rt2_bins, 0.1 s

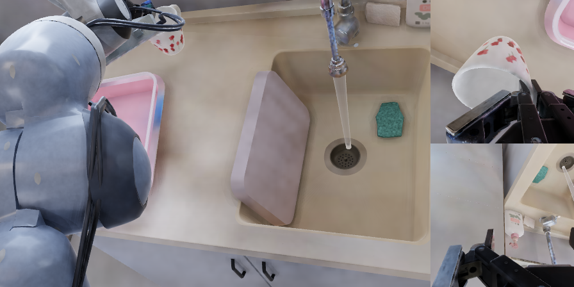R 351 -366 381, 48 -1 -88, 0 100 -1, 88. L 821 243 167, 42 -10 -90, -12 98 -17, 9. Camera 7 -13 856, 55 17 -81, -16 -94 -31

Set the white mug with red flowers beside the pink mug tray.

0 129 134 126 127 132 128 0 128 127 117 128 127 128 254
